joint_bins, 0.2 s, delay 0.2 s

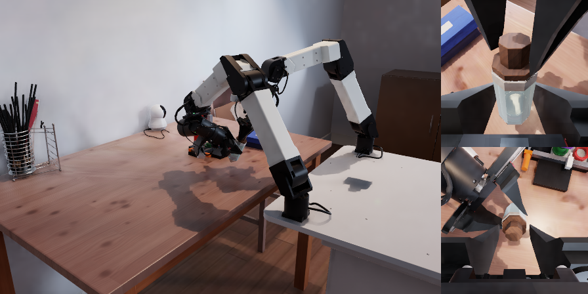R joints 59 124 109 -59 20 47, 296 83 122, 42 6 -91, 15 -99 0, 43. L joints -14 125 90 -71 52 -46, 317 85 73, -36 -73 -58, -74 60 -30, 37. Camera -343 1109 502, 55 -77 -33, -81 -58 1

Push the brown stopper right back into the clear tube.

133 123 144 105 129 134 128 128 128 128 128 128 128 0
